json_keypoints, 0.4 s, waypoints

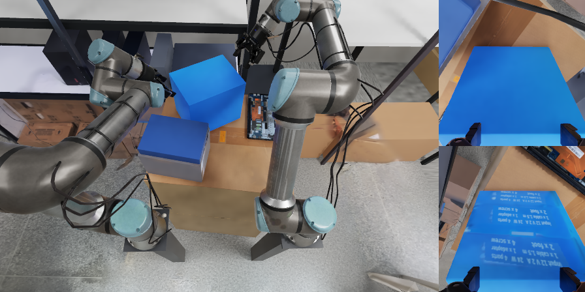R 663 -80 262, -29 54 -79, -88 -47 0, 88. L 507 216 264, 29 -54 -79, 88 47 1, 87. Camera -192 48 983, 50 -3 -86, -2 -100 3
{"right": {"points": [697.6, -145.5, 356.1, 710.5, -55.1, 261.4, 615.4, -105.3, 261.7]}, "left": {"points": [471.5, 281.4, 358.9, 553.9, 241.5, 264.7, 459.1, 191.4, 264.0]}}

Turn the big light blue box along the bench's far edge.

{"right": {"points": [689.3, -130.3, 306.1, 702.3, -40.0, 211.4, 607.2, -90.3, 211.5]}, "left": {"points": [479.1, 266.5, 307.2, 561.4, 226.7, 212.8, 466.8, 176.5, 212.3]}}
